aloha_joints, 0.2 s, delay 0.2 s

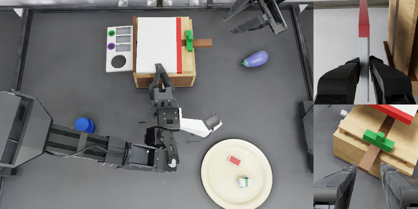R joints -67 7 32 70 69 -137, 247 -164 165, -27 84 -47, 89 40 20, 29. L joints -10 41 -2 -96 -98 141, 134 4 154, 100 2 0, 0 1 -100, 10. Camera -116 8 679, 30 1 -95, -1 -100 -1
[-0.169, 0.720, -0.027, -1.683, -1.710, 2.456, 0.16, -1.166, 0.120, 0.555, 1.221, 1.212, -2.388, 0.46]

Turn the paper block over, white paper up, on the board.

[-0.166, 0.788, -0.046, -1.689, -1.716, 2.392, 0.00, -1.189, 0.101, 0.673, 1.356, 1.180, -2.410, 0.47]
